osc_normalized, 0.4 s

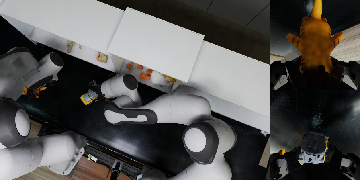R 292 229 87, -29 55 -78, -44 -80 -40, 57. L 174 553 131, -54 55 -64, -70 -71 -1, 44. Camera 221 -42 1197, 16 7 -98, 40 -92 0

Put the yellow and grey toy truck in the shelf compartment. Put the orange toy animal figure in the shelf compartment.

[0.002, 0.002, 0.000, 0.001, -0.008, -0.001, 0.61, -0.001, 0.000, 0.001, 0.006, 0.000, 0.003, 0.90]
